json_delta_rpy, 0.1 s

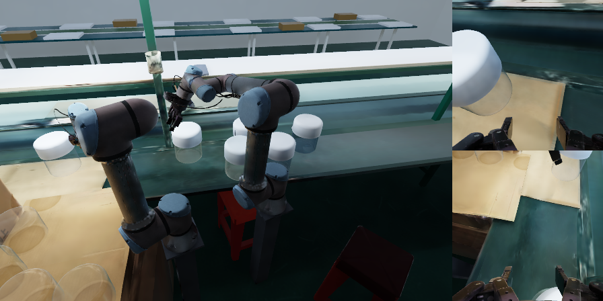R 445 123 286, 6 47 -88, 100 -5 4, 60. L 563 526 208, 49 13 -86, 2 -99 -14, 60. Camera -662 319 969, 72 -33 -61, -41 -91 0

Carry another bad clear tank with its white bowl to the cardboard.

{"right": {"position": {"x": -0.5, "y": -3.5, "z": 2.1}, "grip": 0.68}, "left": {"position": {"x": -0.4, "y": -4.2, "z": 2.6}, "rotation": {"roll": -0.1, "pitch": 0.1, "yaw": -0.7}, "grip": 0.69}}
